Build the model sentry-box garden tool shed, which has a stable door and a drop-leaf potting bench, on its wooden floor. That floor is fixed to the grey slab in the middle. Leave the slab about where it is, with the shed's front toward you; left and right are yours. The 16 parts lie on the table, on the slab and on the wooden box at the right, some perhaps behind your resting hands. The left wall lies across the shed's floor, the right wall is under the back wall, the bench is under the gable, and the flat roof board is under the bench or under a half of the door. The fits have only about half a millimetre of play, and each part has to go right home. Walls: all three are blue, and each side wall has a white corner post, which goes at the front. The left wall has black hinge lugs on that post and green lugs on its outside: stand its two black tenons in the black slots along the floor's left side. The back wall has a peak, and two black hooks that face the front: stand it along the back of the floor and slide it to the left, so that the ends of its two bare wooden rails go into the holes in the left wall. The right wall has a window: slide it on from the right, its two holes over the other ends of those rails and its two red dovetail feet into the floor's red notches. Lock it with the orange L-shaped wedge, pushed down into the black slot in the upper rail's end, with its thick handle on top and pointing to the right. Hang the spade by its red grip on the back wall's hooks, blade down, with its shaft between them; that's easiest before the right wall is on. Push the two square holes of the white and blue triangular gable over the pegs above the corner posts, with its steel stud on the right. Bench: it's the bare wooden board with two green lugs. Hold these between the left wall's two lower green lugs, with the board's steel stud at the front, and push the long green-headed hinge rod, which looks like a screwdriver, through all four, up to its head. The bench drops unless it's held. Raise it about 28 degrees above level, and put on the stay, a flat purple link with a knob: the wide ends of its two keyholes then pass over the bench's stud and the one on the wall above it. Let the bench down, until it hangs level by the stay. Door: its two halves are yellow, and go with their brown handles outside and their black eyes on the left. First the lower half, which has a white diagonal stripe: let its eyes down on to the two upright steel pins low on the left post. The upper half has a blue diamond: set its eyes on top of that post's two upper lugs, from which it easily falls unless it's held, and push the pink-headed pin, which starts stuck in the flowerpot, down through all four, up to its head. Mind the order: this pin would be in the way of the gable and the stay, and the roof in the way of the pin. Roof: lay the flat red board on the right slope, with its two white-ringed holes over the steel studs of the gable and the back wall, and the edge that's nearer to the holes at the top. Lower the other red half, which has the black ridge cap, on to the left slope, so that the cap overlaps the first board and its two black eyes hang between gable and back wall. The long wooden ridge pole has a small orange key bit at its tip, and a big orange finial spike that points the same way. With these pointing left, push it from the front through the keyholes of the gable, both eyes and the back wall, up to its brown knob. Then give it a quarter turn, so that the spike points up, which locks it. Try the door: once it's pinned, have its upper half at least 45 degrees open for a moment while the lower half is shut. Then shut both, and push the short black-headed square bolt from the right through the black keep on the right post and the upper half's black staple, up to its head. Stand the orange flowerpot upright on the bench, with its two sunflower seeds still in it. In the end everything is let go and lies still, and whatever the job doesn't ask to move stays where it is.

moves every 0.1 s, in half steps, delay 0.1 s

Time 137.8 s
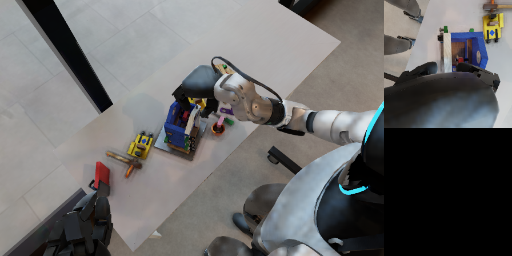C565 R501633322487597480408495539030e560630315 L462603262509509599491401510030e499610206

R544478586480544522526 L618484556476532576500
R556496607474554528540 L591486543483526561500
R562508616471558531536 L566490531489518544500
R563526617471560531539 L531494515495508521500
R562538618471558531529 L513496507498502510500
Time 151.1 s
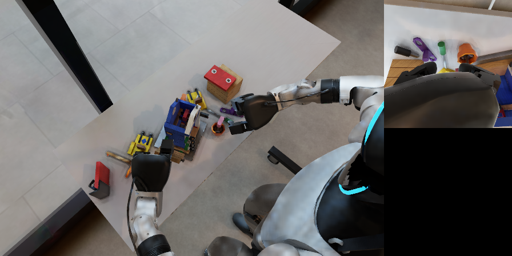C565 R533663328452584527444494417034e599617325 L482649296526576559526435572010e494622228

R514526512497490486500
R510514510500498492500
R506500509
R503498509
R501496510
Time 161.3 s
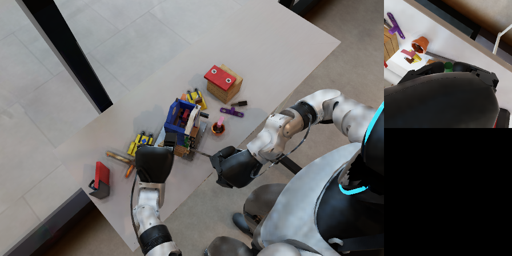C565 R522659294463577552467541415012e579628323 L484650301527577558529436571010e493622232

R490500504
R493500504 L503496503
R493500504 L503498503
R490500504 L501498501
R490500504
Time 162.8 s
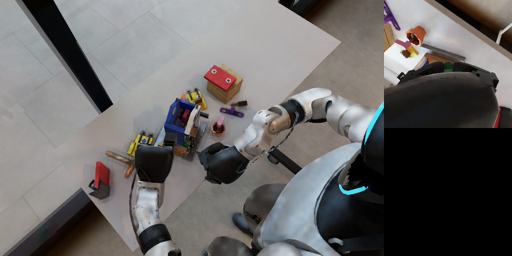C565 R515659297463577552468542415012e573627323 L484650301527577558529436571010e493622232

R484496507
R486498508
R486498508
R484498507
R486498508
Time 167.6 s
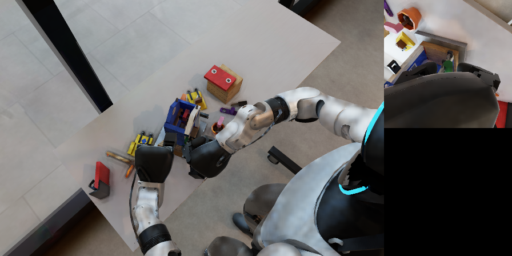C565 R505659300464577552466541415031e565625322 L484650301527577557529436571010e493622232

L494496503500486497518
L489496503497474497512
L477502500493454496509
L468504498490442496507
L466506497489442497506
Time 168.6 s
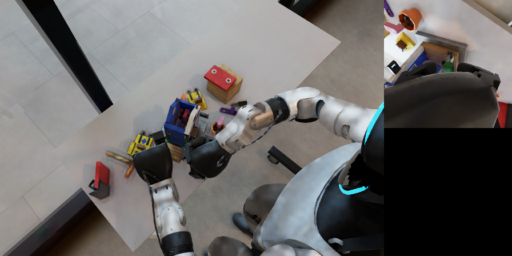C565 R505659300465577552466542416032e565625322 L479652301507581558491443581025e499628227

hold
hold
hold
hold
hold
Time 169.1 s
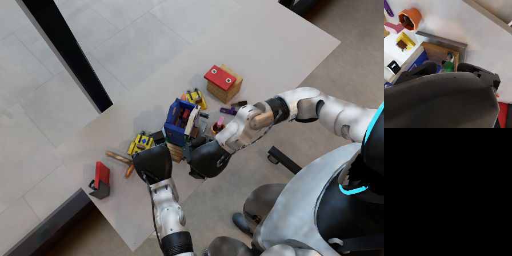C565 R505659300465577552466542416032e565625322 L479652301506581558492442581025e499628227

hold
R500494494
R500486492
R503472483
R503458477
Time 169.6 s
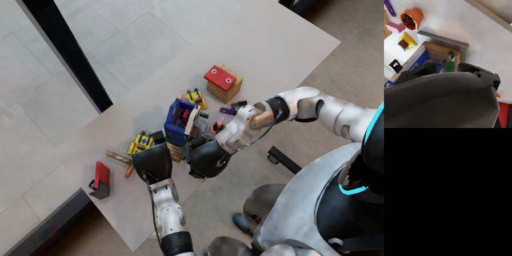C565 R505658300465577554466543416032e565625322 L479652301506581558492442581025e499628227

R512460483496500501483
R520470492496500501483
R527504502497500500473
R528534506497500500478
R517546509499500501489
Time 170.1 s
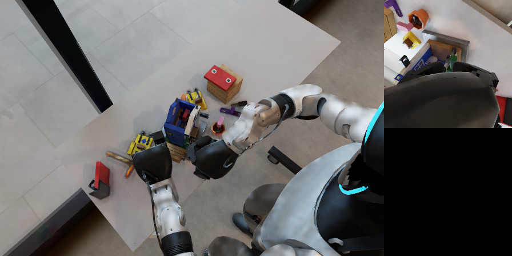C565 R509654299465577553466542416007e566624323 L479652301506581558492442581025e499628227

R504542507
R494524506
R494514506
R496506501
hold
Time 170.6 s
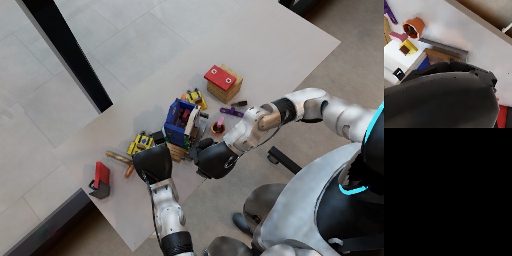C565 R509660300465577553466542416000e569626323 L479652301506581558492442581025e499628227

hold
hold
hold
R497500500
R496502501500498500500
R490502504
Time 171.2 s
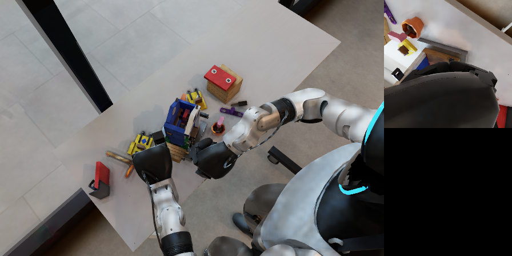C565 R509660300464577552466541416000e569626322 L479652301506581558492442581025e499628227

R489500505
R491500506
R490500504
R487500504
R491502506
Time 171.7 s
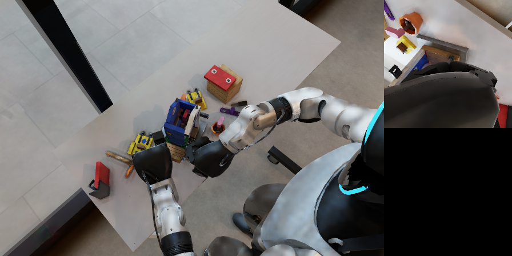C565 R507660301464577552466541415000e567626322 L479652301506581558492442581025e499628227

R497502503
R500500500
hold
hold
hold
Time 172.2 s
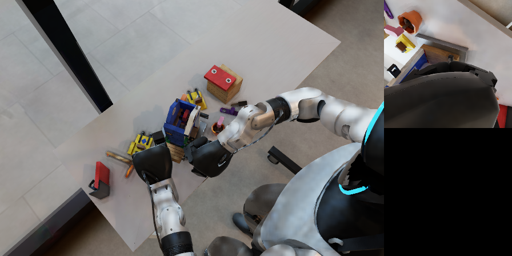C565 R506660301464578552467542415000e566626322 L479652301506581558492442581025e499628227

R504498496
R510494493
R524482491497502500500
R536470488496504501500
R555460514490522504514
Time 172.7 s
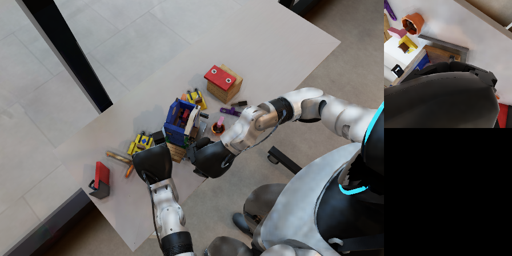C565 R508659300465577553465542416000e569626323 L479652301506581558492442581025e499628227

R570452535484536510506
R582454568479556512512
R581454575474564519512
R569464583473574524521
R561478583474576525518
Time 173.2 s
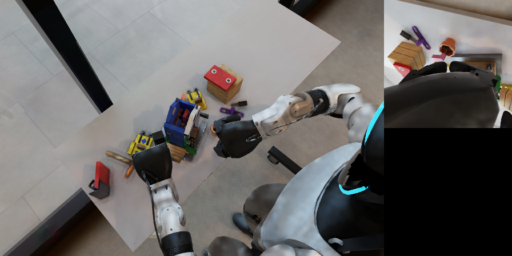C565 R525652312480582553434529431006e589625324 L479652301506581558492442581025e499628227

R544492586476582526522
R537508587476584524518
R523526581476584524517
R517544578477584519513
R505556565479576515510
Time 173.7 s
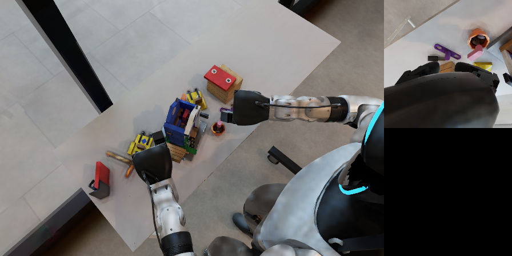C565 R532653328496591541402505480025e600628316 L479652301506581558492442581025e499628227

R500564558481572512508
R499558542487554507506
R497548528490538504505
R501526516497520500505
R500514506500508500500
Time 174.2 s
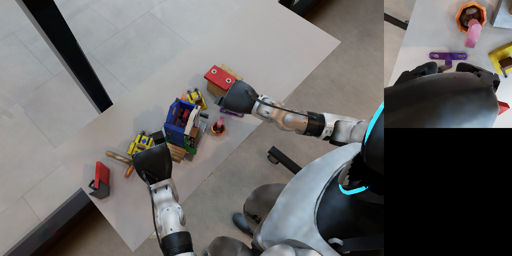C565 R530664338503596528403496524030e593637309 L479652301506581558492442581025e499628227

R501504501
hold
hold
hold
hold
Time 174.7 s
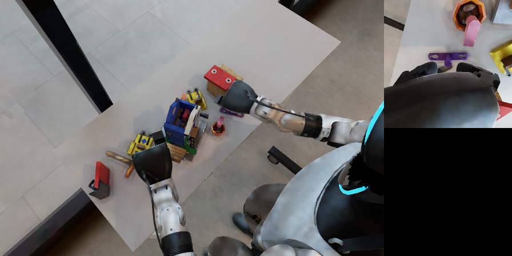C565 R530665339504596528404496526030e592638309 L479652301506581558492442581025e499628227

hold
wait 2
R503510503500498497500
R504520504
R506534509
R503540509
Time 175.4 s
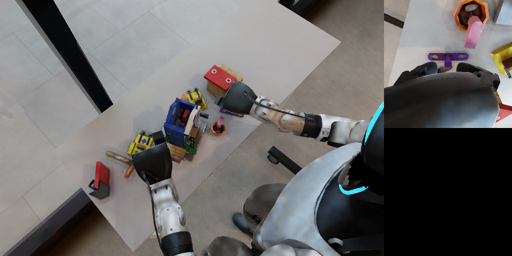C565 R530667340504595530403496525031e592638309 L479652301506581558492442581025e499628227

R504534504
R503524503
R500518503
R500514500499500499482
R500508500499500499482
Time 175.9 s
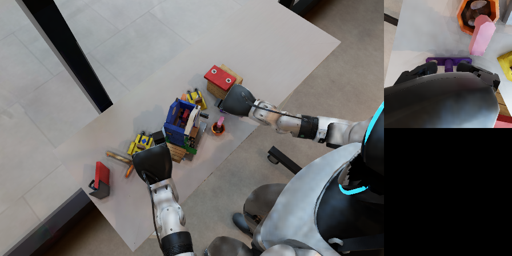C565 R531673341505595530403497525030e591638308 L479652301506581558492442581025e499628227

R499502499499498501488
R497500500499500501495
hold
hold
hold
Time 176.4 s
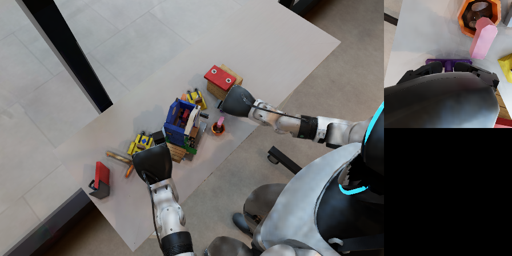C565 R530673341505595530403497524018e591638308 L479652301506581558492442581025e499628227

R500500500500500500484
R500500500500500500484
R500500500500500500493
R500500500500500500493
R500500500500500500493
R500494500
R500488500
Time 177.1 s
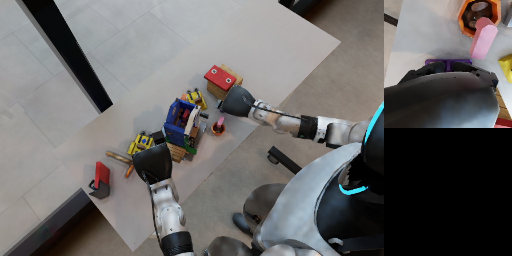C565 R530673341505595529403497524011e591638308 L479652301506581558492442581025e499628227

R500476500
R499466501
R499474501
R497484500
R499494501
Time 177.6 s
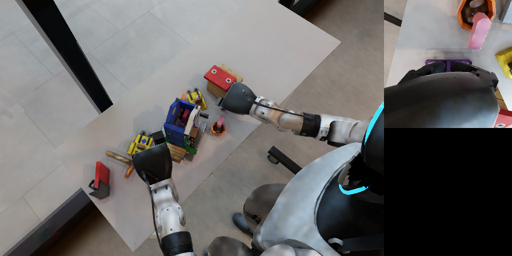C565 R531670341505596529403498525011e592638309 L479652301506581558492442581025e499628227

R499496501
R499496501
R499496501
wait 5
R503492500
R504484499500498500493
R506468497500492500493
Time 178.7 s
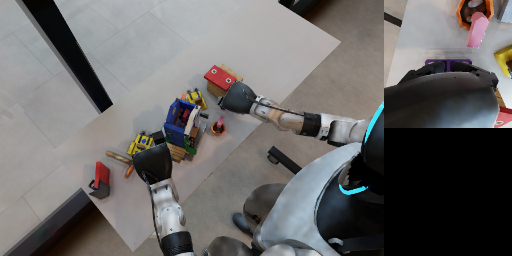C565 R530668341505595530403497524011e592637310 L479652301506581558492442581025e499628227

R509458494500486500493
R513444493499478499493
R513432490497470500493
R508424500496458499493
R500422506494448500493
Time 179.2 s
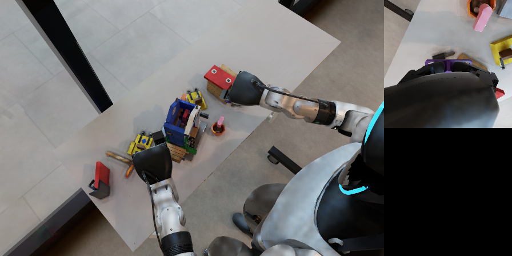C565 R533656341501595533400498509011e597630315 L479652301506581558492442581025e499628227

R487438524494442500493
R474456534493440501493
R468484548493444501493
R469502555493448498493
R474528548490460496493
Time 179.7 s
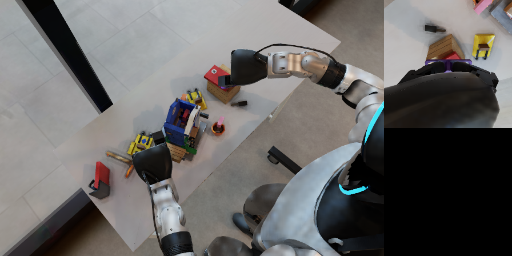C565 R528643348485594531406497465011e595617326 L479652301506581558492442581025e499628227

R481540546493470493493
R492548530493482493493
R501538524496492496493
R507532513
R503522509
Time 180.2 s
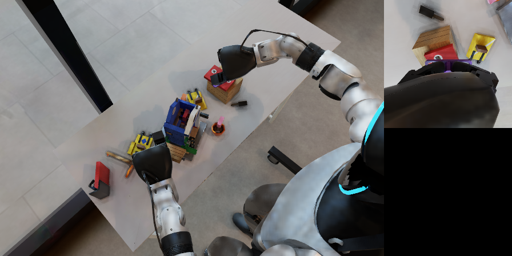C565 R524650355483595525416499446011e582614331 L479652301506581558492442581025e499628227

R501512507
R498508507
R498502507
R498500507
R500500506
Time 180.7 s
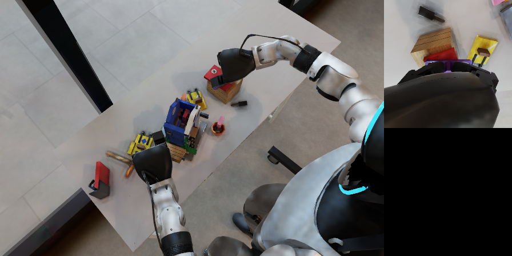C565 R524653355483595525416499446011e581615331 L479652301506581558492442581025e499628227

R501500504
R501500504
R501500504
R501500504
hold
hold
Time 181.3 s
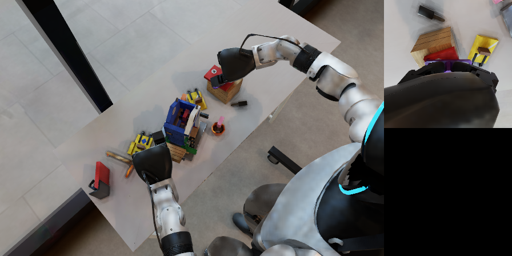C565 R524653356482595524415498447011e581615331 L479652301506581558492442581025e499628227

hold
hold
R500500500500500500531
R500500500500500500531
R500500500500500500521
R497496500501500501515
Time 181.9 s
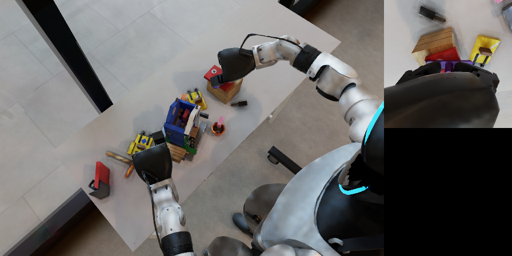C565 R525653356483596524415499447023e581615331 L479652301506581558492442581025e499628227

R499496499501500501510
R499496499500500503508
R499498499499500501506
R499498501499500501505
hold
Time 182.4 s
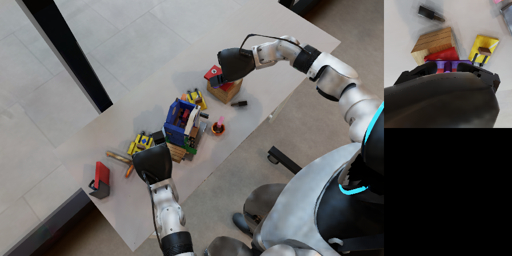C565 R524653356483595525415498447031e581615331 L479652301506581558492442581025e499628227

hold
R499490499
R499482499
R499472499492506500500
R499466501484514501500
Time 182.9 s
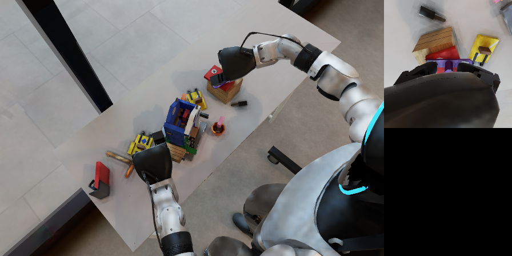C565 R525652356483596524415498448031e581614331 L479652301506581558492442581025e499628227

R500472503466528502500
R503482506455538502500
R503488509445546503500
R503490506442548503500
R503492506439550503500
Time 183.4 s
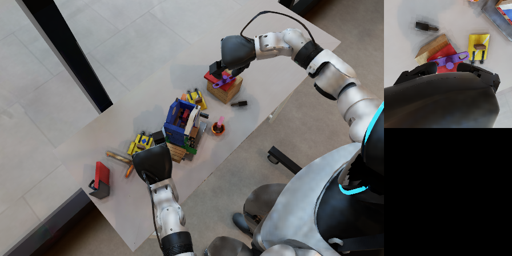C565 R524647357487599500405487472031e580614331 L479652301506581558492442581025e499628227

R501490507439552503500
R504492507436556503500
R506496506432556502500
R503490509431558503500
R501492507431558503500
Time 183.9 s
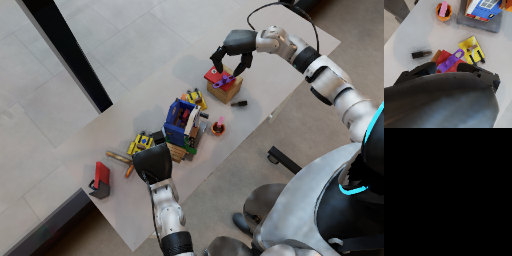C565 R524645360477590462403485521031e579618329 L479652301506581558492442581025e499628227

R506494506445546500500
R504498501459534501500
R501498501480518500500
R500502497490506498500
hold
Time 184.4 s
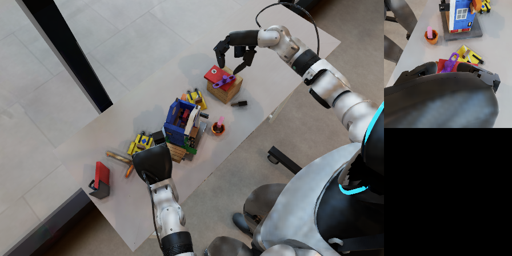C565 R525643362462573443414495551031e579619328 L479652301506581558492442581025e499628227

hold
hold
hold
R496512496
R493520490
R490534484
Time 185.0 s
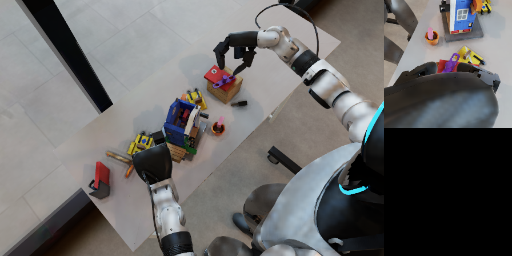C565 R525644362463572442414496551031e579620328 L479652301506581558492442581025e499628227

R493538484
R493532487
R497522491
R499520493
R501516496503498497482
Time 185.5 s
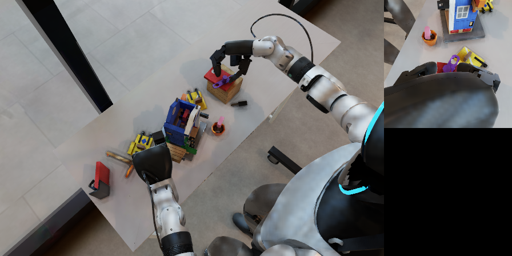C565 R523649359462572442414496551031e578622327 L479652301506581558492442581025e499628227

R503510497503498497482
R504508499500498497489
R501506499500498497495
R503508500
R501504499
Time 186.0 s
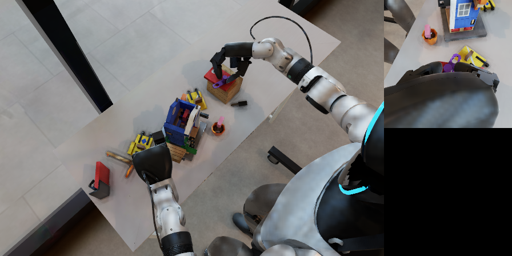C565 R523651359463573442414496550018e578623327 L479652301506581558492442581025e499628227

hold
R500500500500500500484
R500500500500500500483
R500500500500500500492
R500500500500500500493
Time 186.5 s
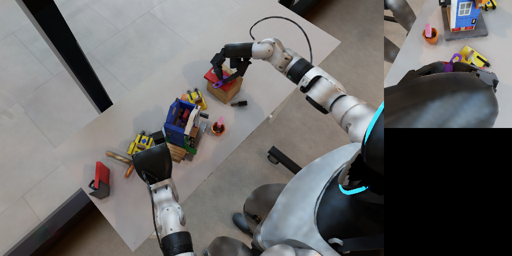C565 R523651359464573442413496550012e578623327 L479652301506581558492442581025e499628227

R500500500500500500493
R500496500
R500490500
R500476500
R501468501
R501476501
R501488501
R503496500
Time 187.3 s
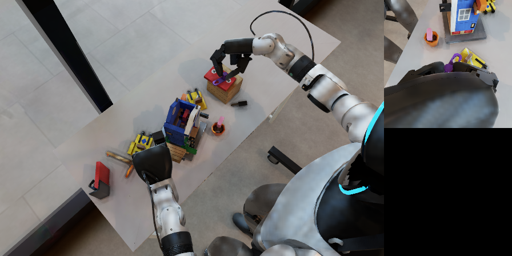C565 R522647358465574442413497549012e579622327 L479652301506581558492442581025e499628227

R501496501
R501496501
hold
hold
hold
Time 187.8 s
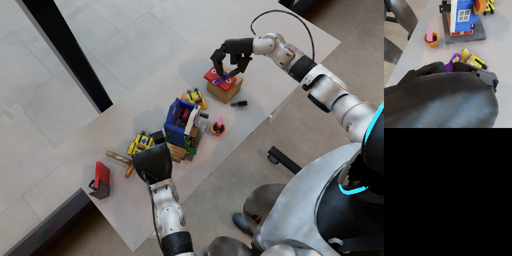C565 R523647358464573442413496549012e579622327 L479652301506581558492442581025e499628227

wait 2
R501494496504500499493
R504486490507500499493
R503468463523496495493
R504456441540494492493
R496448409562484493493
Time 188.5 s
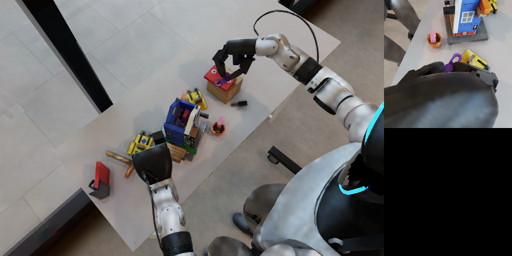C565 R524644355466578447413495548012e584623326 L479652301506581558492442581025e499628227

R492446397576480496493
R489458391581472500493
R488464395581468506493
R483478402576460513493
R480488408572456517493
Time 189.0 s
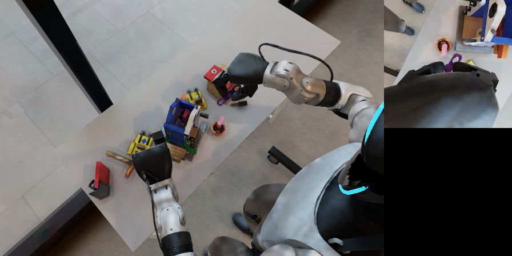C565 R523636333475595484406479526012e593624323 L479652301506581558492442581025e499628227

R479500420563454519493
R476506423558452519493
R474512430551450521493
R473514434546448522493
R473522443539448523493
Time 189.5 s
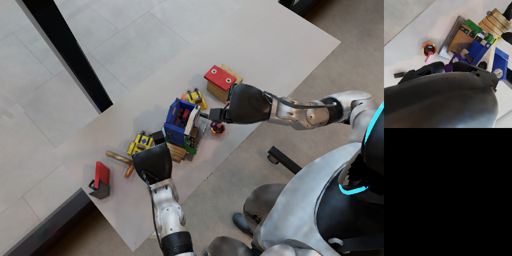C565 R519636313458589518411463475012e594627321 L479652301506581558492442581025e499628227

R471530447535448522493
R471536450529448522493
R467538451527448522493
R467540454525448523493
R465544456524448522493
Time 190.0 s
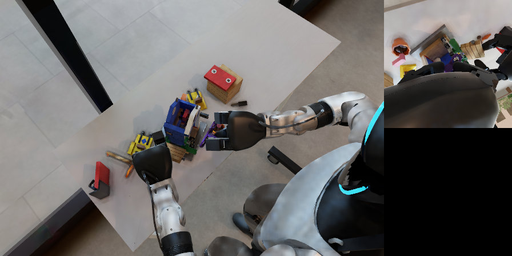C565 R513642303435574517436459435012e591628321 L479652301506581558492442581025e499628227

R468542464518454519493
R471542473514460514493
R478534483510470510493
R482530487508476509493
R487520490507484504493
